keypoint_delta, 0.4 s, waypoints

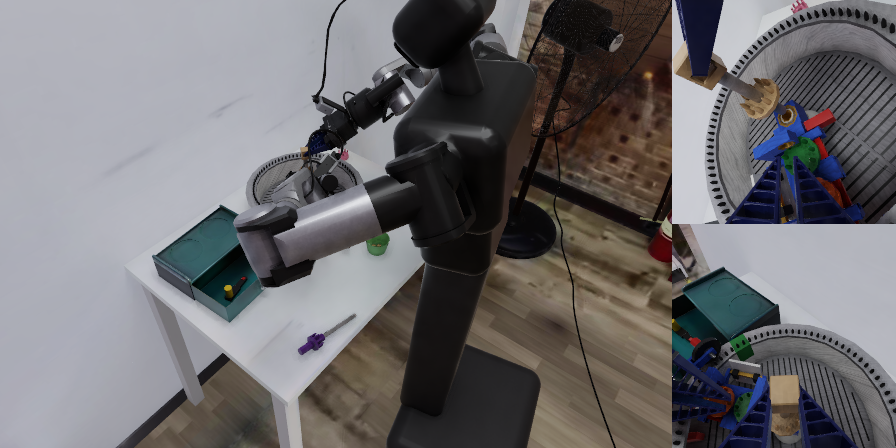R -76 819 1133, -84 52 -18, -20 2 98, 22. L -77 891 1053, -5 58 81, 77 54 -34, 13. Camera 1044, 0 70 72, 100 -1 0

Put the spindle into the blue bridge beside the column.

R498509499495498522503497480 L500500500497498501504503498
